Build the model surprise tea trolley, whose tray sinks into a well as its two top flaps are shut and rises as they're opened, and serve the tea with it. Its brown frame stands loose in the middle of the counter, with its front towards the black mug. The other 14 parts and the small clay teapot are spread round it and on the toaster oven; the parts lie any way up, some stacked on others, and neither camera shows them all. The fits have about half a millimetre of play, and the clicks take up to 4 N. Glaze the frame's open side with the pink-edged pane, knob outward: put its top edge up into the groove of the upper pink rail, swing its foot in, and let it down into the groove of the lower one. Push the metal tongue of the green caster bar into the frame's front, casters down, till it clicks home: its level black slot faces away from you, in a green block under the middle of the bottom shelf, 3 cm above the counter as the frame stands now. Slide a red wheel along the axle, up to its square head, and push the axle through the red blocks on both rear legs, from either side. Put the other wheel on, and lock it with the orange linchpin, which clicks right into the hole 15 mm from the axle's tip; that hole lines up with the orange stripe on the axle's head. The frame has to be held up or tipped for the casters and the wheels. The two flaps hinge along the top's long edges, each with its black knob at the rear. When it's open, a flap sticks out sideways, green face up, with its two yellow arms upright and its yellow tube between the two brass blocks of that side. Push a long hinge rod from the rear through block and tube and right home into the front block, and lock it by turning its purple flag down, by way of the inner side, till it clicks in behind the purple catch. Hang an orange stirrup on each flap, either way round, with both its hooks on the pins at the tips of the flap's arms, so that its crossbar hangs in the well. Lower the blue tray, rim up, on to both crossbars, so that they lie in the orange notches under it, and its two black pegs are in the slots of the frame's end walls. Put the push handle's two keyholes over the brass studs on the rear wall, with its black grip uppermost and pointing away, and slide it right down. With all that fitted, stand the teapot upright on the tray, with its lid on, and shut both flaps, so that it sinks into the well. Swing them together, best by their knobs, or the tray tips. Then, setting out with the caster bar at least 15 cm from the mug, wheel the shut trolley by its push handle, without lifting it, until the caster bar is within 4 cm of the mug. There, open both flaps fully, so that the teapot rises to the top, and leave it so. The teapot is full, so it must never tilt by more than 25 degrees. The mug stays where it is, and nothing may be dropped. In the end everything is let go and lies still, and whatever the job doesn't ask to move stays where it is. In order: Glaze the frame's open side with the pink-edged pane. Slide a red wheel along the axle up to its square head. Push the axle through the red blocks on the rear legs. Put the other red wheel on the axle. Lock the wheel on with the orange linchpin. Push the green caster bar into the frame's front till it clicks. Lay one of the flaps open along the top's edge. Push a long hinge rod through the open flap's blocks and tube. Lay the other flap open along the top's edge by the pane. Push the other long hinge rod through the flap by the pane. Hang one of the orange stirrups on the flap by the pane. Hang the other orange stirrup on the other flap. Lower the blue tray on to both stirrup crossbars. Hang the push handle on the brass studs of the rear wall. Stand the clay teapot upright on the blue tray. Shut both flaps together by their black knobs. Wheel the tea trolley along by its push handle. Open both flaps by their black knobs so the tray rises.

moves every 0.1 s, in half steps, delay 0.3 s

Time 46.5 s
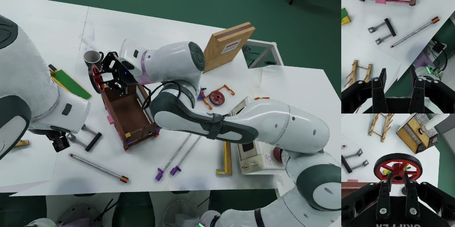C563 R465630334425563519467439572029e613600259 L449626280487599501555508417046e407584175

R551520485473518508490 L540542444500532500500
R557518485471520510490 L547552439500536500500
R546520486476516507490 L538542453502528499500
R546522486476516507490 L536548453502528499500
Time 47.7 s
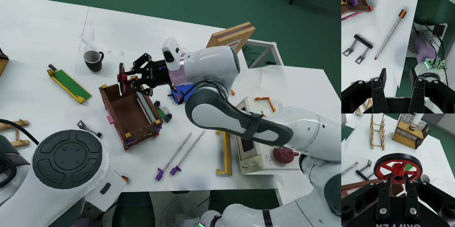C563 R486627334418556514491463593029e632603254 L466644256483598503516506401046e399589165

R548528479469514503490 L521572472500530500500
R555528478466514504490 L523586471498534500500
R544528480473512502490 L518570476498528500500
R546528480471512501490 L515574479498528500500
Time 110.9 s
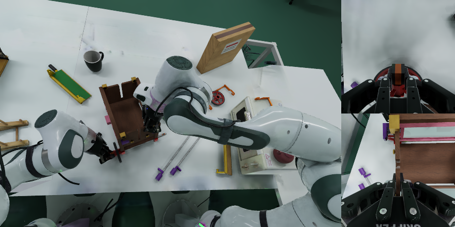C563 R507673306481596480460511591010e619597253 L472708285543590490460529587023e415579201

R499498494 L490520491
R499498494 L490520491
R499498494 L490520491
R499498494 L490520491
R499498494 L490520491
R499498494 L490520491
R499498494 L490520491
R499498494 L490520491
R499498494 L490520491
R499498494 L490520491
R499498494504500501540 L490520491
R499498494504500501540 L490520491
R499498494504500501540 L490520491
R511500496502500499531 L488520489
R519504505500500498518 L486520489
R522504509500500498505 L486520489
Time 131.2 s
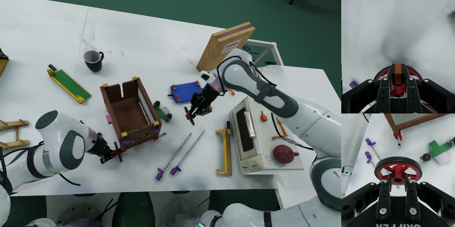C563 R559685329457578454471536589027e637606254 L473708286543590492460528587023e416579201

R457544473496498544490 L485520486
R462544479496500544490 L485520486
R470526489498498534490 L485520486
R473520494500498527490 L485520486
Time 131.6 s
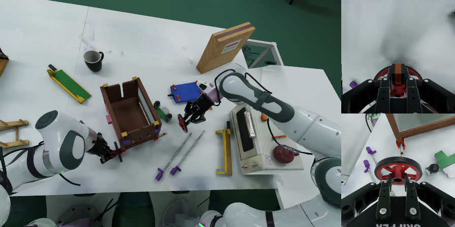C563 R552695323445568452466534588027e644611255 L473708286543590492460528587023e416579201

R474514498501498521490 L485520486
R473512500502498517490 L485520486
R477512501503496513490 L485520486
R479508501503496513490 L485520486
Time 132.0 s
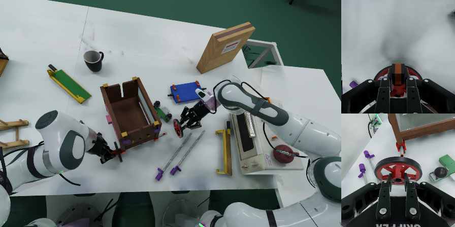C563 R550701320437560451463532587027e649618257 L473708286543590492460528587023e416579201

R479506503504496511490 L485520486
R481504504504496511490 L485520486
R480504506504496509490 L485520486
R480504506504496509490 L485520486
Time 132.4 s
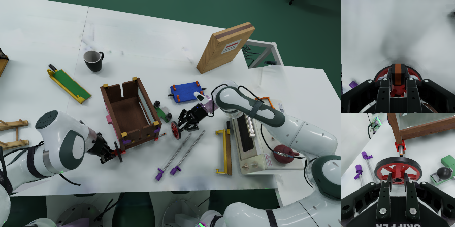C563 R548705319434557451462531587027e651621258 L473708286543590492460528587023e416579201

R482502506504496509490 L485520486
R484498506504496507490 L485520486
R486498507504496507490 L485520486
R488498507505496505490 L485520486
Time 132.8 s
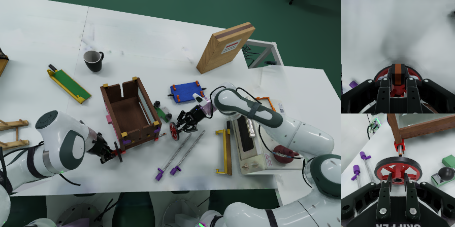C563 R546707318432555451462531587027e652623258 L473708286543590492460528587023e416579201

R488498507505496505490 L485520486
R490498508505496505490 L485520486
R490498508505496505490 L485520486
R492498506503496503490 L485520486
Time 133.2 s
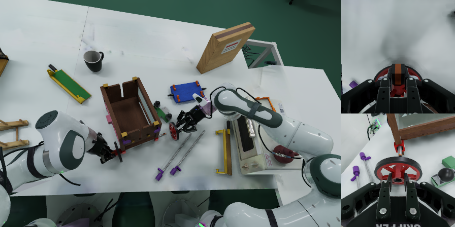C563 R546707318432554451461530587027e652624259 L473708286543590492460528587023e416579201

R496498507 L485520486
R501498506 L485520486
R505498505 L485520486
R507498504 L485520486
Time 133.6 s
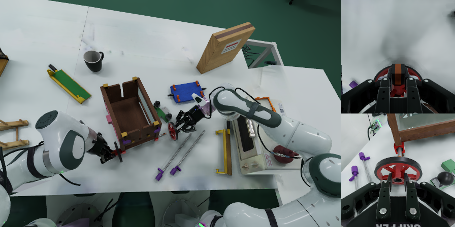C563 R544707318431553451459528587027e652625259 L473708286543590492460528587023e416579201

R508498502 L485520486
R507498497 L485520486
R505498495 L485520486
R503498495 L485520486
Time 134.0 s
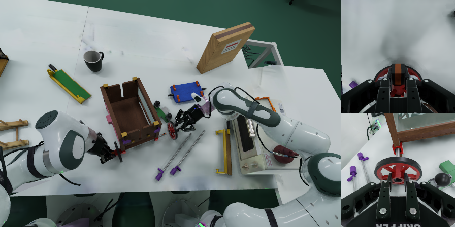C563 R544707319431554451459527587027e652625260 L473708286543590492460528587023e416579201

R503498495 L483520486
R503498495 L483520486
R501498496 L485520486
L483520486
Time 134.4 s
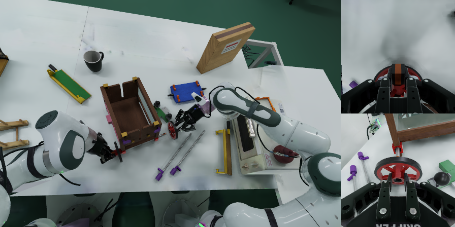C563 R544707320431554451459527587027e652625260 L473708286543590492460528587023e416579201

L483520486
L483520486
R494500499502500500490 L483520486
R491500496504496499490 L483520486
R485500494506494499490 L483520486
R481502493508492500490 L483520486
R483502494508494500490 L483520486
R486502497506496501490 L483520486
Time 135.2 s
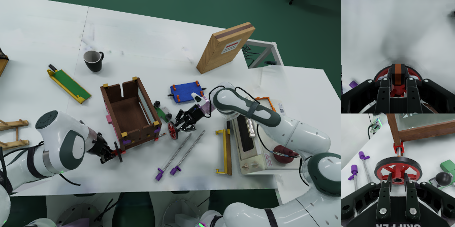C563 R544707319432554450458527587027e652625260 L473708286543590492460528587023e416579201

R492502498 L483520486
R496502501 L483520486
R496502501 L483520486
R496502501 L483520486
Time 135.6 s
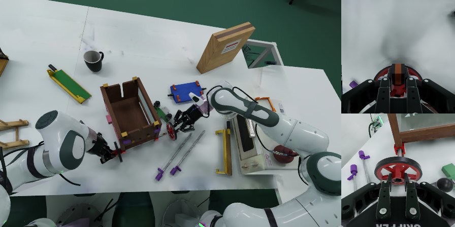C563 R542707318434555449456526586027e651625261 L473708286543590492460528587023e416579201

R496502501 L483520486
R496502501 L483520486
R496502501 L483520486
R496502501 L483520486
L483520486
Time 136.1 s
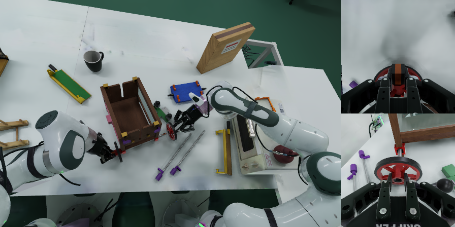C563 R542707318434555449455525586027e651625261 L473708286543590492460528587023e416579201

L483520486
L483520486
L483520486
L483520486
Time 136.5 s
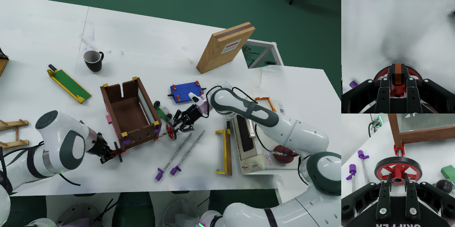C563 R542707318434556450455524586027e651625261 L473708286543590492460528587023e416579201

R499502498 L483520486
R497502497 L483520486
R497502497 L483520486
L483520486
L483520486
L483520486
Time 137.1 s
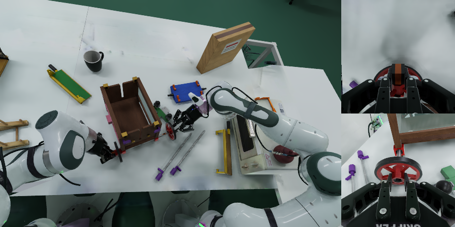C563 R541707318434556450455524586027e651625261 L473708286543590492460528587023e416579201

L483520486
L483520486
L483520486
L483520486
L483520486
L483520486
L483520486
L483520486
L483520486
R499502496 L483520486
R497502495 L483520486
R497502495 L483520486
R499502496 L483520486
R499502496 L483520486
R501502496 L483520486
R501502496 L483520486
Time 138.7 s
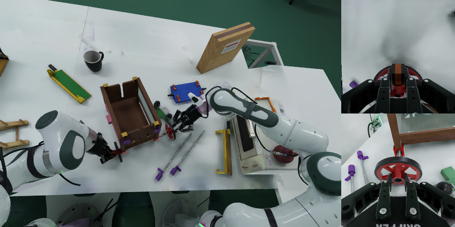C563 R541707318433556450455523586027e651625261 L473708286543590492460528587023e416579201

R501502496 L483520486
R501502496 L483520486
R501502496 L483520486
R501502496 L483520486
R501502496 L483520486
R501502496 L483520486
R501502496 L483520486
R501502496 L483520486
R497502495 L483520486
R492504492 L483520486
R488504491 L483520486
R484504488 L483520486
R484504488 L483520486
R480504487 L483520486
R482504488 L485520486
R484504490 L485520486
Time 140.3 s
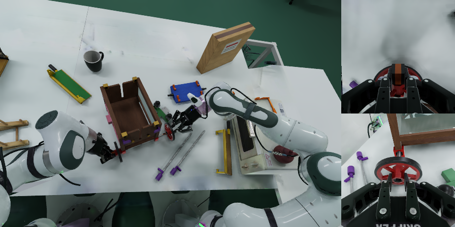C563 R540707317433556451455523586027e651625261 L473708286543590492459528587023e416579201

R489504493 L485520486
R491504494 L485518486
R493504494 L485518486
R493504494 L485518486
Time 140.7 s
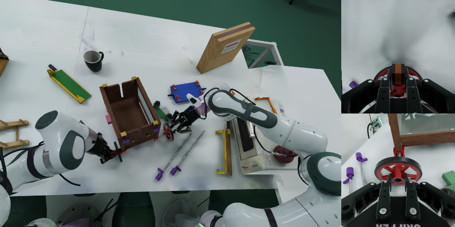C563 R538707317433556451455522586027e650625261 L473708286543590492459528587023e416579201

R493504494 L485518486
R493504494 L485518486
R493504494 L485518486
R493504494 L485518486
R493504494 L485518486
R493504494 L485518486
R493504494 L485518486
R478504489497500495490 L485518486
R465504481497500495490 L485518486
R452504476496500493490 L488514489
R449504473496500493490 L490510491
R454504477496500493490 L492508492500502502490
R463504481497500493490 L495502495
R471504485497502493490 L497498495500500500490
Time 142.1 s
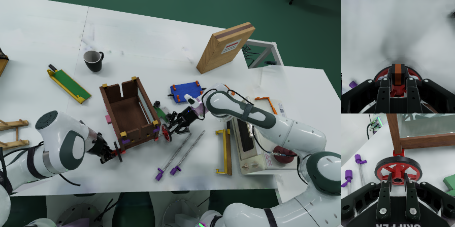C563 R535707315433556451455523586027e650624261 L473708286543590492459527587023e416579201

R475504486497502493490 L499496496
R475502486497500495490 L500496498
R478502487495500495490 L502494499
R478502487495500497490 L504494499
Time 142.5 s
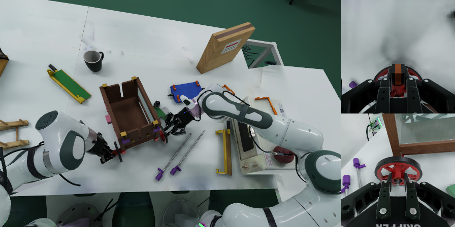C563 R531707313434556451455523586027e648624262 L473708286543590492459527587023e416579201

R479500485495500497490 L506492499
R481500485 L506492499
R481500485495500497490 L506492499
R484502488495500497490 L502494499
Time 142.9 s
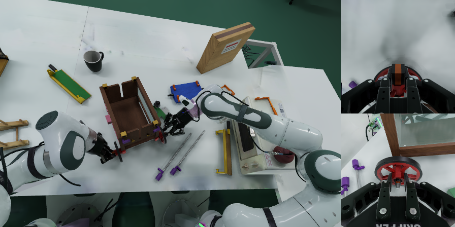C563 R529707313434557451455523586027e647624263 L473708286543590492459527587023e416579201

R488502489 L500494498
R490502491 L499496498
R492502492 L499496498
R492502492 L499496498
R492502492 L499496498
R492502492 L499496498
R492502492 L499496498
R492502492 L499496498
R492502492 L499496498
R492502492 L499496498
